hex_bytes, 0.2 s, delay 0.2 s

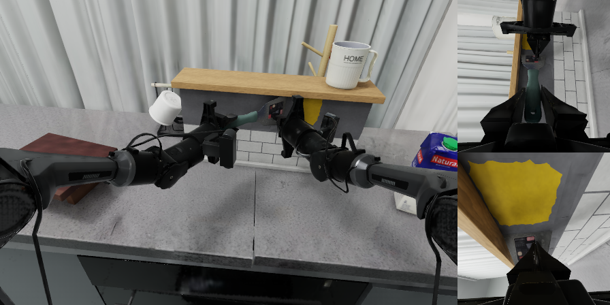R 139 310 604, -32 3 95, -1 100 -4, 0. L 13 300 546, 62 1 78, 3 100 -4, 27. Camera 503, 1 58 82, 100 -2 0

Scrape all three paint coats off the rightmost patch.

7F7809800800800800FFF7FC7F87F87FA7FA802D6F
